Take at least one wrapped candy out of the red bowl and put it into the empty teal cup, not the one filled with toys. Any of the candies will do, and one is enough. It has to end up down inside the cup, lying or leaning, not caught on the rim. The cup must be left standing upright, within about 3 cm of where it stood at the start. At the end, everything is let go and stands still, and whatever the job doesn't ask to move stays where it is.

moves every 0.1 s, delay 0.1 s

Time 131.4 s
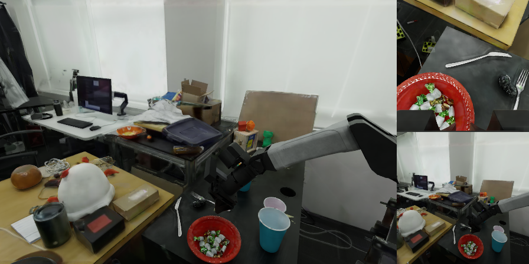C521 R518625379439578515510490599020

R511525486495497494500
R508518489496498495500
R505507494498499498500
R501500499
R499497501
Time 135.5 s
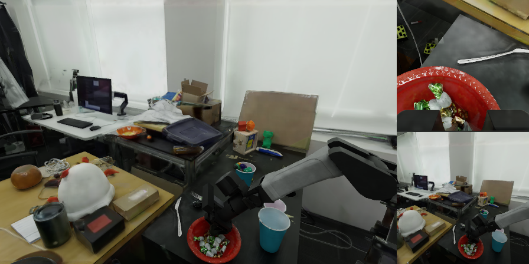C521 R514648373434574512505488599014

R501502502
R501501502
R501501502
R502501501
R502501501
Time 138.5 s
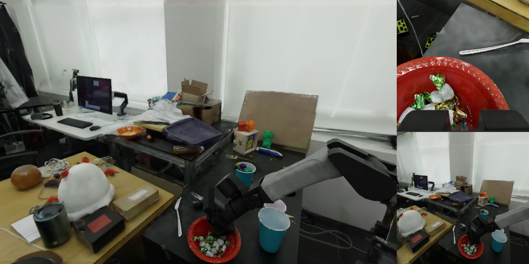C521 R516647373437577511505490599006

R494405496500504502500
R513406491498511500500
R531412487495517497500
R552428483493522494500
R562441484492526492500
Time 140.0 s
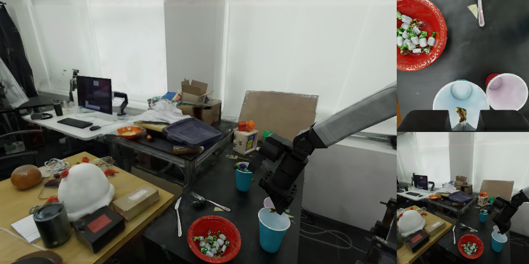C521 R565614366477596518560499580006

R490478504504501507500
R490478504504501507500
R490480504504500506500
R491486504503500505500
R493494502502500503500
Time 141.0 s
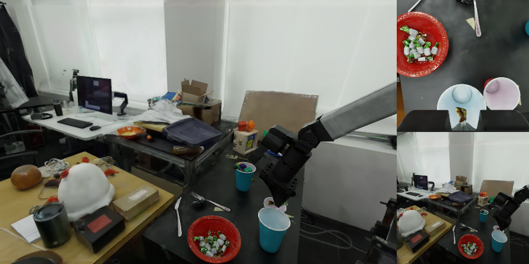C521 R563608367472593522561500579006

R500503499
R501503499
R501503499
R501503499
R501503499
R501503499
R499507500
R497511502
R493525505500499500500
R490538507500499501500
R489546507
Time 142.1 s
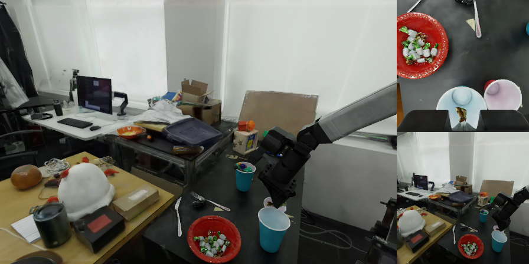C521 R562611368472593522561499579006

R489546507
R491540506
R492535506501500502500
R494529505
R496528503
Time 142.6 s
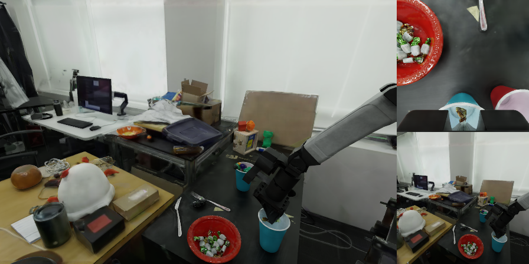C521 R561628369473594522561500579006

R496523502
R497520501
R498516500
R499513500500499499500
R500511499
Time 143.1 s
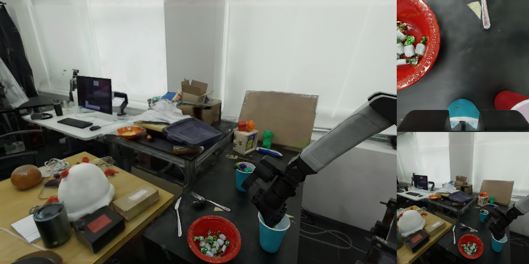C521 R560634369471593523561499579006

R501510499
R500508500
R499507501
R499507501
R499507501
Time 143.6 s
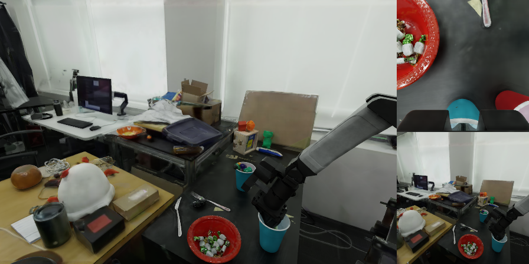C521 R561635369472593522561500579006

R498505501
R496500503
R495497504
R496496503
R498498501
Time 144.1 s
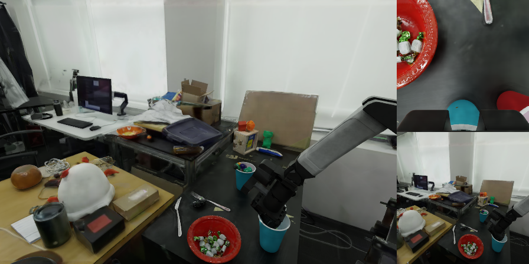C521 R561637369473594522561500579006

hold
hold
R500499500500500500514
R500499500500500500509
hold
hold
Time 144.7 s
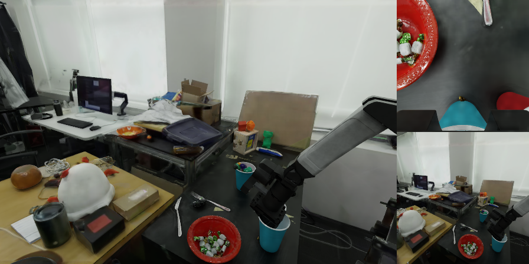C521 R560637369472594522561499579015

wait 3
R499497500
R498494501500500501500
R495487504501500503500
R493480506503500504500
R493465506503500504500
R493450506503500504500
R500434501502500502532
R508426495500500500532
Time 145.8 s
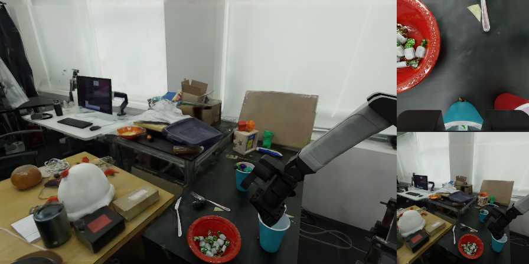C521 R559631370471593523561499579019

R517433487497500496519
R525445481495500493500
R527463480493500492500
R525474481493500492500
R520481485495500494500
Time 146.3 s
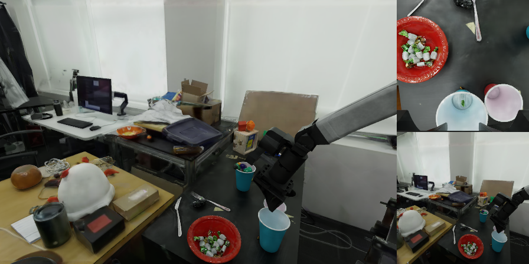C521 R562610368471593523561499579046

R514483489497500496500
R509484494
R506485496
R505486497
R504486497
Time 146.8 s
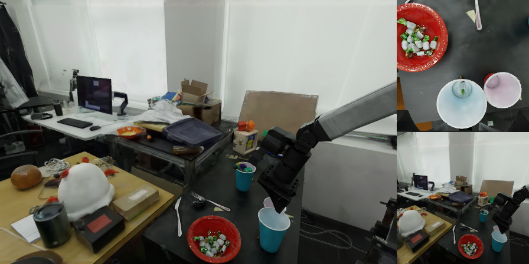C521 R565609366476595519561499579046

R504486498
R503488498
R502493498
R503500498
R503504498
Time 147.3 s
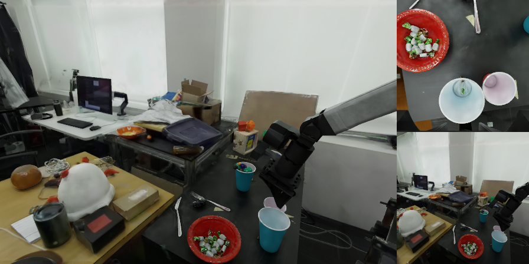C521 R565604366474595520561499579046

R503505498
R502504499
R502504499
R502504499
R502504499
R502504499
R501504499
R501503499
R500503500
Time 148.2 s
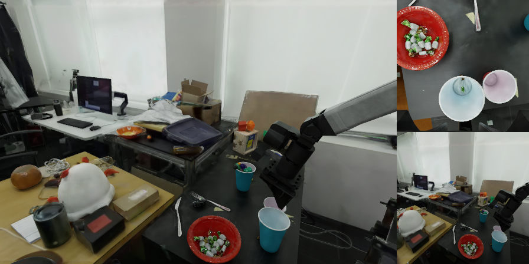C521 R566605365475595520561499579046

R500503500
R500502500
R500502500
R500502500
hold
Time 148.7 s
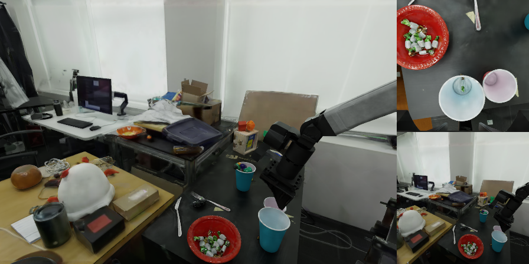C521 R566605365476595519561499579046

hold
hold
hold
hold
hold
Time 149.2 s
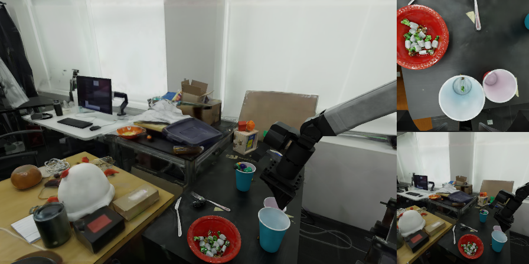C521 R566605365476595519561499579046

done
